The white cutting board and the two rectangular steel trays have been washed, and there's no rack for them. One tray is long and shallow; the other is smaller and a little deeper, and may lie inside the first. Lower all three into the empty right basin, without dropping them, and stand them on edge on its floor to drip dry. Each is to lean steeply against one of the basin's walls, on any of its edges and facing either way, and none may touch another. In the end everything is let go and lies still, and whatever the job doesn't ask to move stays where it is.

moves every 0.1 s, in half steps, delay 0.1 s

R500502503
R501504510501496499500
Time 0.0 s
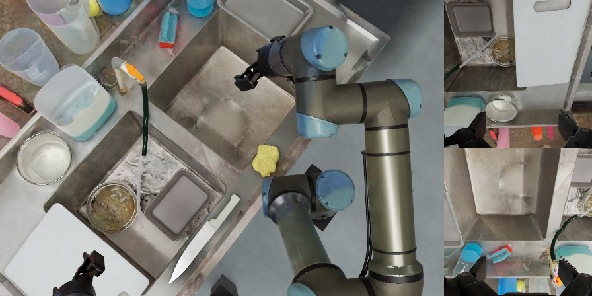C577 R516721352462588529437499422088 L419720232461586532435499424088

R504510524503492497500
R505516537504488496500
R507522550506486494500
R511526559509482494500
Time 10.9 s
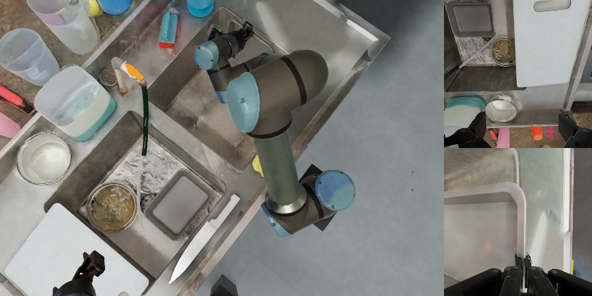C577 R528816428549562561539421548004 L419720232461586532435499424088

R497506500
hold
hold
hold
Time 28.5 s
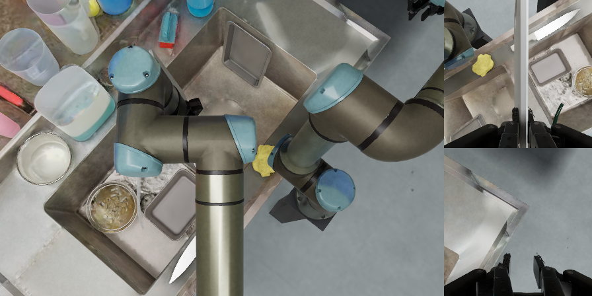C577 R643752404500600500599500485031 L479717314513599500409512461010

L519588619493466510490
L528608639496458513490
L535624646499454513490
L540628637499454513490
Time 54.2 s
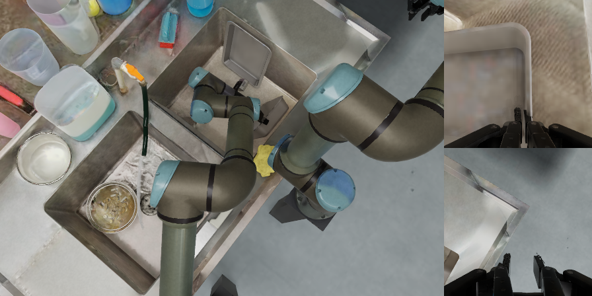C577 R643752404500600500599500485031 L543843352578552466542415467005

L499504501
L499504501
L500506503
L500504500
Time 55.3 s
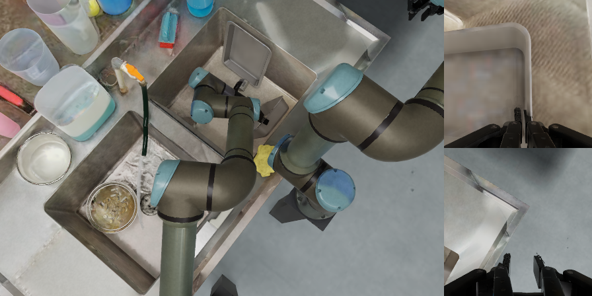C577 R643752404500600500599500485031 L543844352579552466542415467005

L499498499500500500527
L497498500500500500527
L497496500500500500516
L497494503500500500505
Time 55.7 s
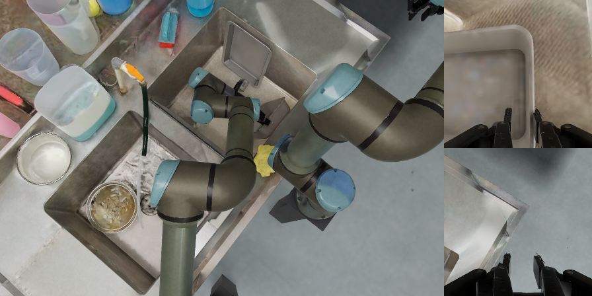C577 R643752404500600500599500485031 L543843352579552466542415467032

L494494503
L487486507
L479478510
L467462515
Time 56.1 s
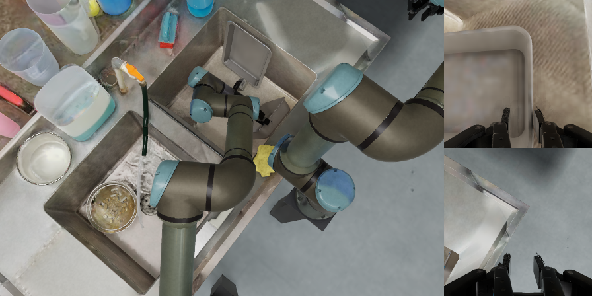C577 R643752404500600500599500485031 L541841353578552466542415468032

L460456517
L460446517504498507500
L463446514508496514500
L456428513513494527500
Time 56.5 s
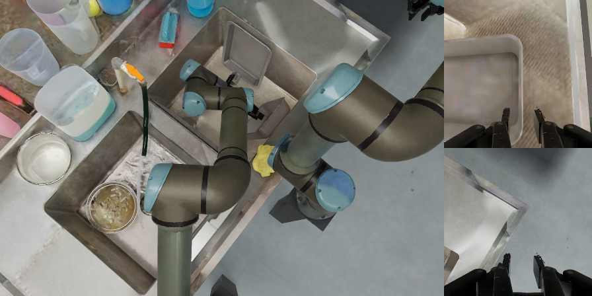C577 R643752404500600500599500485031 L535832356577556468545418466032

L445416515515494533500
L439402518517494537500
L439404518515494535500
L438404517515494535500
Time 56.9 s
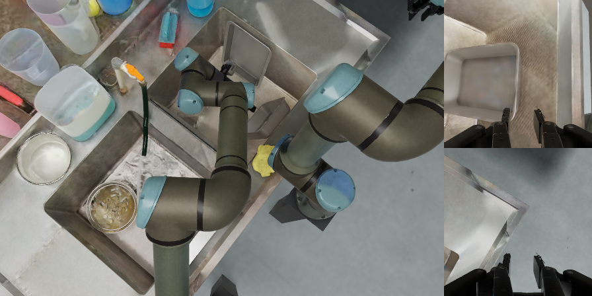C577 R643752404500600500599500485031 L526818358565572475561431461032

L439404515515494535500
L441402517517494537500
L441402517517494537500
L441404517517494537500
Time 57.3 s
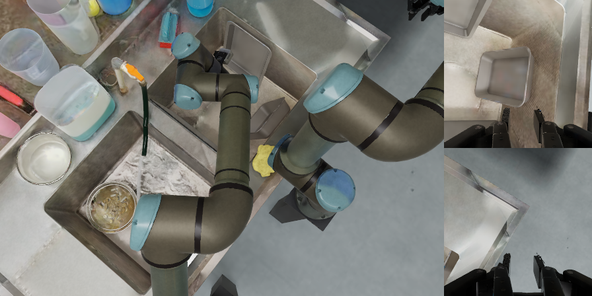C577 R643752404500600500599500485031 L514801361547587486577451458032

L442404518515494535500
L453420515513494530500
L462434513510494524500
L480466506506498511500
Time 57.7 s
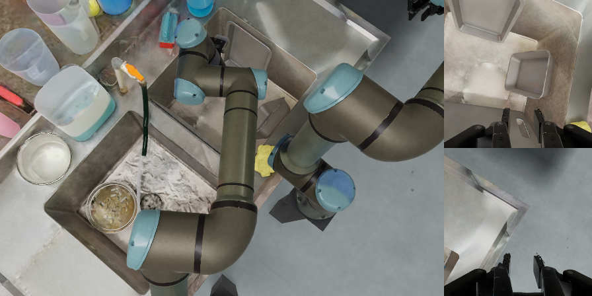C577 R643752404500600500599500485031 L503784365526596496587475458032

L492484503
hold
hold
hold
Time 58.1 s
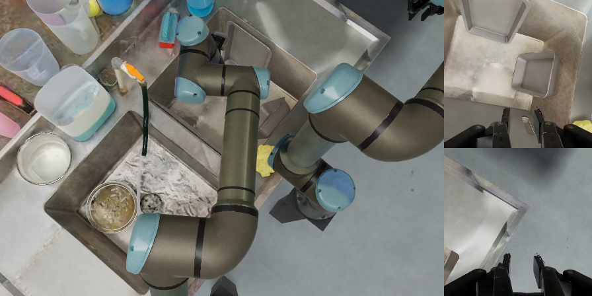C577 R643752404500600500599500485031 L503781365525597497587477457032

hold
hold
hold
hold
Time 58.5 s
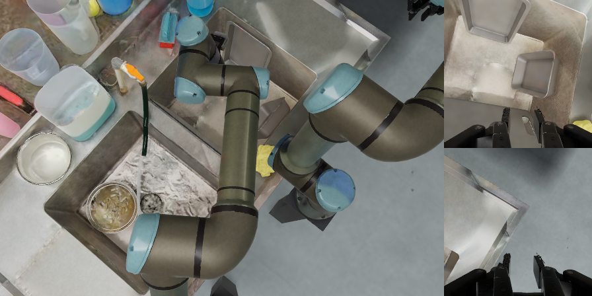C577 R643752404500600500599500485031 L502781365525597497587476457032

hold
hold
hold
hold
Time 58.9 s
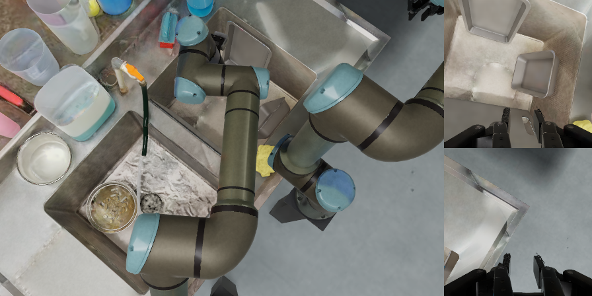C577 R643752404500600500599500485031 L502781365525597497587476457032

hold
hold
hold
hold
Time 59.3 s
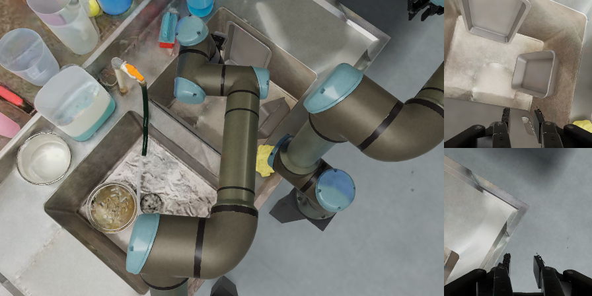C577 R643752404500600500599500485031 L502781365525597497587476457032

done
